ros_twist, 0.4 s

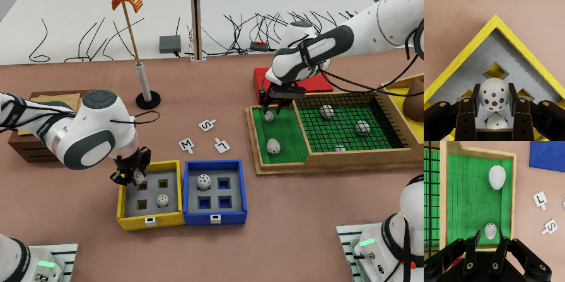R 533 -276 72, -10 12 -99, 0 99 12, 51. L 240 214 116, 1 -2 -100, 74 -67 2, 37. Camera -195 7 869, 60 -4 -80, -7 -100 0

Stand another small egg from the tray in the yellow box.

right_twist: {linear: {x: -0.003, y: 0.003, z: -0.029}, angular: {x: 0.00, y: 0.00, z: 0.00}}
right_gripper: {position: 0.052}
left_twist: {linear: {x: 0.000, y: 0.000, z: -0.013}, angular: {x: 0.00, y: 0.00, z: 0.00}}
left_gripper: {position: 0.036}
